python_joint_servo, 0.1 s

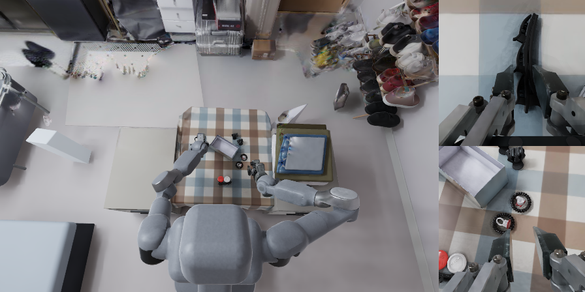R joints -2 27 -79 112 92 -5 40, 428 -207 182, 55 15 -82, 26 -97 0, 25. L joints 19 -83 33 -34 -69 26 -25, 641 116 14, 47 -1 -88, 0 -100 1, 20. Camera 63 1 1528, 34 0 -94, 3 -100 1
right.servo_j([-0.031, 0.478, -1.379, 1.960, 1.612, -0.082, 0.693])
right.gripper.move(0.025)
left.servo_j([0.333, -1.456, 0.572, -0.600, -1.208, 0.456, -0.433])
left.gripper.move(0.020)

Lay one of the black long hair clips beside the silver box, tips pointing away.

right.gripper.move(0.024)
left.servo_j([0.331, -1.456, 0.580, -0.599, -1.212, 0.456, -0.438])
left.gripper.move(0.035)
